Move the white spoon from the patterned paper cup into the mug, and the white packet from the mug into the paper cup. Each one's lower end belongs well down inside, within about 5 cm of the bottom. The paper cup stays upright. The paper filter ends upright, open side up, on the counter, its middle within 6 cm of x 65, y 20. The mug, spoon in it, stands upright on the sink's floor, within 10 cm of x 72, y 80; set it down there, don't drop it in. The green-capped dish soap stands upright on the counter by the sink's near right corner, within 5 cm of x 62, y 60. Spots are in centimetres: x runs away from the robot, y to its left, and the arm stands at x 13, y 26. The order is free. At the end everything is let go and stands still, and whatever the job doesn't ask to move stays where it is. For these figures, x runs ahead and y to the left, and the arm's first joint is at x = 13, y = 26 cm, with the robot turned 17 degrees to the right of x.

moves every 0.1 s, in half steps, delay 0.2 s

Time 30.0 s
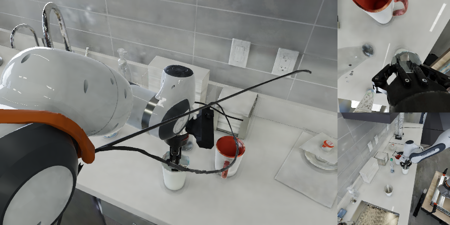C542 R505674383500600500487500401033e450552292

R456382546500494500500
R436422565500492500500
R425462575498490500500
R426492578498492502500
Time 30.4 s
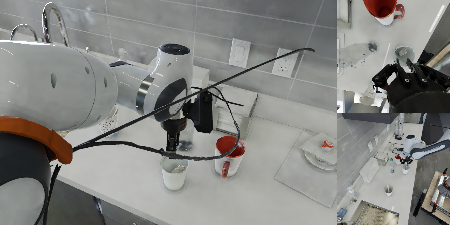C542 R501657387501600501489501401033e446551288

R448506563498494502500
R452510567496496503500
R453510571496496503500
R444508580496494501500
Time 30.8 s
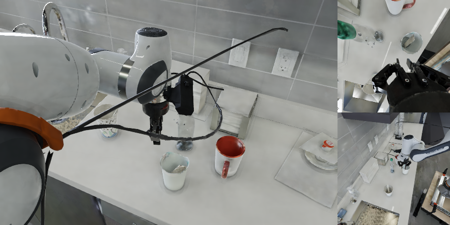C542 R489655395501600501494501400033e444551289

R455508569
R453506571496494499500
R453506573496494499500
R448506580496494499500
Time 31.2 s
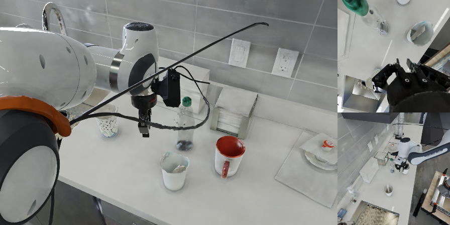C542 R480656403499600501498501400033e446552294

R459506570496496499500
R457508572498494498495
R455508575498494498495
R446508582498494498500
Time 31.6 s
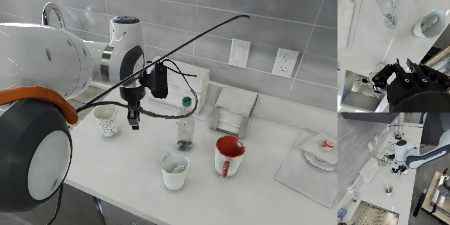C542 R472655411499600501501501400032e447554298

R457508570496494499500
R453508573496494499500
R454508577496494499500
R448508582498494498500
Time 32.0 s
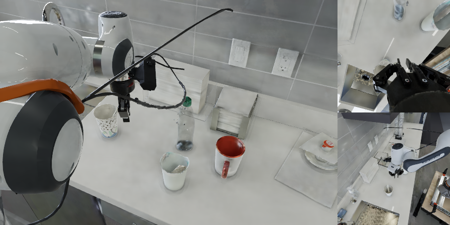C542 R463655419499600501506501400028e448556304

R457510574
R461510568498496498500
R470510561
R473510558498498498500
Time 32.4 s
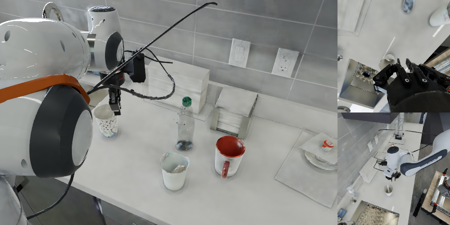C542 R454655427499600501510501400028e449559310

R479510551
R482510547498498498500
R487510540
R491510538
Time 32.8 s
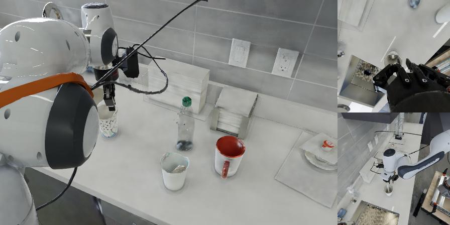C542 R450655433499600501512501401028e449561314

R493510535
R492510533
R492510533497500496500
R494510529
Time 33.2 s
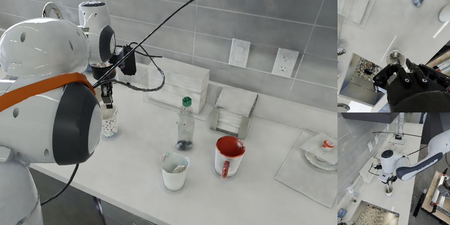C542 R447655435499600501513501401028e449563317

R497510525
R503510522
R506510517
R506510517
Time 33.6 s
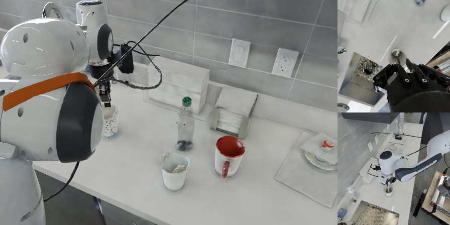C542 R446655437499600501514501401028e449564319

R504510516
R502508512
R501504506
hold
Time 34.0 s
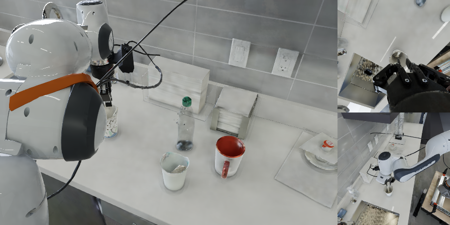C542 R447656439501600500513500401028e450566320

hold
R501496496
R501498496
R501498496
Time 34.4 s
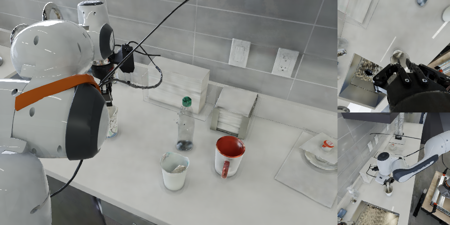C542 R447656439500600500513500401028e450566321

R501498496
R501498496
R501498496
R501498496
R501500496
R501500496
R499500496
R499500496
R499500496
R499500496
R499500496
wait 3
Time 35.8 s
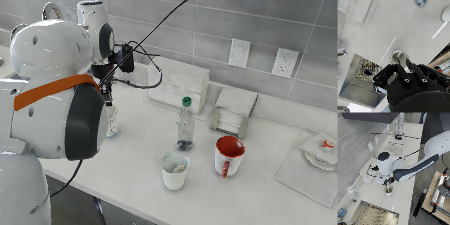C542 R447656439501600500513500401028e450566321

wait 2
R501528504
R501552506
R501552508
R502560514
